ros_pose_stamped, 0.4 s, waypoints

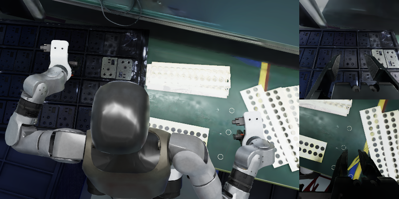R 101 -332 65, 51 6 -86, 12 -99 1, 24. L 314 215 99, 71 -3 -70, -4 -100 0, 57. Camera -133 -55 1151, 29 1 -96, 4 -100 0
right_pose: {position: {x: 0.1010, y: -0.3325, z: 0.0648}, orientation: {x: -0.962, y: -0.061, z: -0.267, w: 0.013}}
right_gripper: {position: 0.0239}
left_pose: {position: {x: 0.3144, y: 0.2154, z: 0.0987}, orientation: {x: 0.922, y: -0.018, z: 0.388, w: 0.007}}
left_gripper: {position: 0.0568}

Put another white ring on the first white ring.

right_pose: {position: {x: 0.1768, y: -0.3158, z: 0.0387}, orientation: {x: -0.961, y: -0.099, z: -0.256, w: 0.032}}
right_gripper: {position: 0.0232}
left_pose: {position: {x: 0.3143, y: 0.2151, z: 0.0987}, orientation: {x: 0.922, y: -0.018, z: 0.387, w: 0.008}}
